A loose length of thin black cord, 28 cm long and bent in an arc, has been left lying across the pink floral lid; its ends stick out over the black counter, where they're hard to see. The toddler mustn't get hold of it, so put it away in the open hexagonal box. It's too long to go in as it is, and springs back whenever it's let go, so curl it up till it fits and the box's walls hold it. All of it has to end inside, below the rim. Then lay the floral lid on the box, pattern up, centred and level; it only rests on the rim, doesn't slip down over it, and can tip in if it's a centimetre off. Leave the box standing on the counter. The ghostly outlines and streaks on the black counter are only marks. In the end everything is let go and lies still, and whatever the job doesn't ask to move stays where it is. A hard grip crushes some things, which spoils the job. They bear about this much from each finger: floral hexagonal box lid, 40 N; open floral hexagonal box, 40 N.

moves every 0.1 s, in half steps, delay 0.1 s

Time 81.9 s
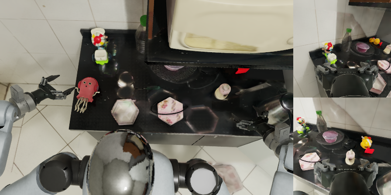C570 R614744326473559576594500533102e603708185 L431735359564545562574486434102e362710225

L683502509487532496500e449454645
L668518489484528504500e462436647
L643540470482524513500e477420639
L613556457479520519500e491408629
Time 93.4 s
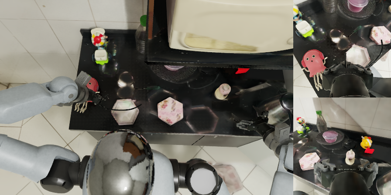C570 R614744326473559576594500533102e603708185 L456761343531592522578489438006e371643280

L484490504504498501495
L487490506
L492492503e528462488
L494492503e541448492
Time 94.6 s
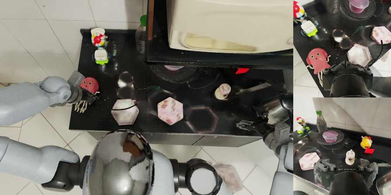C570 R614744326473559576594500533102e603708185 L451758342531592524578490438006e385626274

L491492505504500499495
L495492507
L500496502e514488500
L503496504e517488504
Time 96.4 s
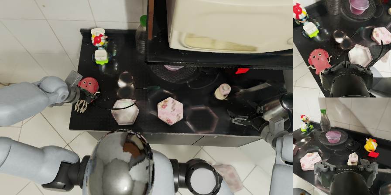C570 R606746334466560572590498544102e613704194 L449757343531591526578490438006e389622273

R413530566495468495500e576470588
R397536566495466493500e576468602
R382542560495464493500e572468616
R366546553495460495500e564468630
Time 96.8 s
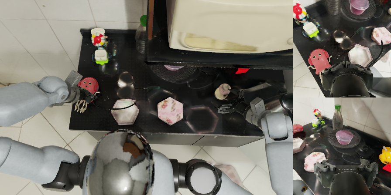C570 R586752348454564561577495564102e627699214 L449757343531591526578490438006e389622273

R356554540493458495500e556468643
R351558529493458493500e544470653
R345562516493456493500e528474660
R344564499493456495500e514478662
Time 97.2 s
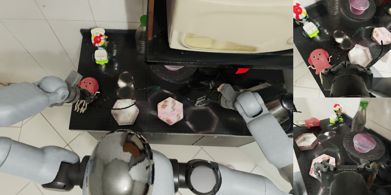C570 R556763355441569542554494584102e636693243 L449757343531591526578490438006e389622273

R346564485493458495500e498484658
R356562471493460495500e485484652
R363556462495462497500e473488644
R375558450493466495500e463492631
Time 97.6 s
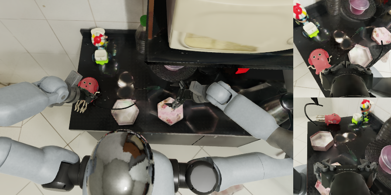C570 R526775351434572522528496596102e634690273 L449757343531591526578490438006e389622273

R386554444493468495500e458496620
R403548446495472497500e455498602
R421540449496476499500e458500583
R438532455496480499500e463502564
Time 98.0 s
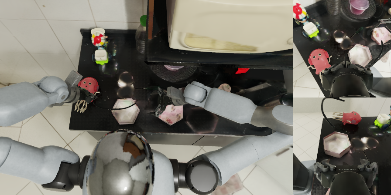C570 R505784340433574506508499600102e627689294 L449757343531591526578490438006e389622273

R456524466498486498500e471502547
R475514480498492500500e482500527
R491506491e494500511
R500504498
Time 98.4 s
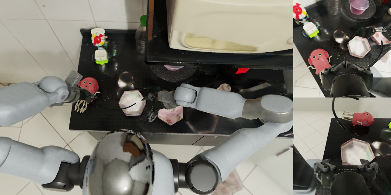C570 R499787335433574501501500600102e622689302 L449757343531591526578490438006e389622273

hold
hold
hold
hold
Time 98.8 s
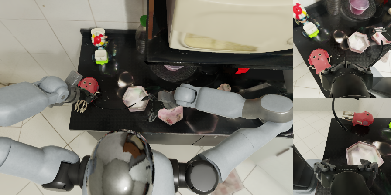C570 R499787335433574500501500600102e622689302 L449757343531591526578490438006e389622274

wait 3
R508500511500500500492 L505508507501500504495
R513500520500500500492 L508518515503500508495
R519500530502502498494 L509522517503500510495
R519498530 L508522515503498510495e533492544
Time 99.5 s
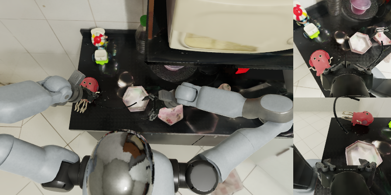C570 R501788338433574500501501600095e622688302 L451760346528592527579495438006e392621278

R516498524e495482505 L506518513503500510495e532492538
R516498526500500500489e495482507 L505518509503500508495
R516500528500500500489 L505516509503500506495
R517498532502500500492 L505514507501500506495
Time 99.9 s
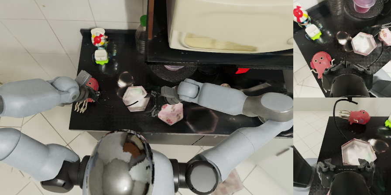C570 R504788342433574500501501600086e621686303 L452763349523592530579501439006e397621285

R516498528 L503514510501500508495
R516498528 L504514512503500508495
R518498528 L505514509503500506495
R519498530 L505514509503500506495
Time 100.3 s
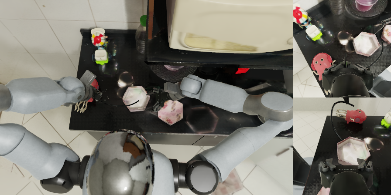C570 R508788347433574500501500600084e621686303 L454765351519593532579505439006e401621290

R514498526 L503512510
R512506523500500500494 L504516512501500508495
R509510521500500500494 L505520517503498510495
R511516521 L511522517503500510495
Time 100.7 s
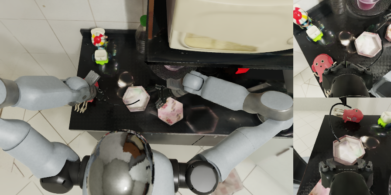C570 R510789352433574500501500600079e621686304 L455768354514593534579510440006e406621296

R511516519 L508522515503500510495
R508516515e490494512 L508518515503500510495
R501516508e488494514 L506518515503498508495
R497516505 L509518517503498508495
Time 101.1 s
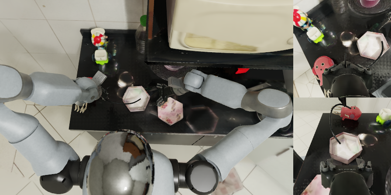C570 R511792354433574500501501600078e619686306 L457772358508593537579516441006e412623303

R494516503 L506518515503500508495
R494516501 L506516513503502506495e508516527
R496516501 L504514512503500506495e502518524
R496514501 L505514509
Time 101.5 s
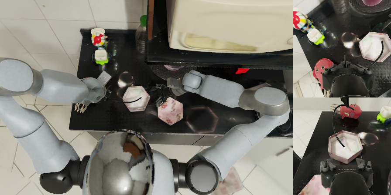C570 R510795355433574500501500600078e617687308 L458775361504592539578521442006e416625309

R496510501e490492512 L505512507501500504495
R496506501e490488512 L501512506
R498504502 L501512504e488518514
L498512502e482520515
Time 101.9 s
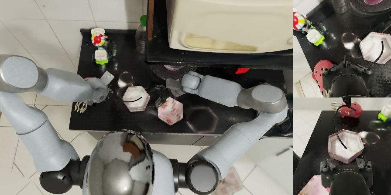C570 R510797354433574500501501600078e616687309 L459777362502592540578523442006e417627312

R498500502 L500512502
R496502503 L500510502
R496502501 L500510502
R498502500 L500510502
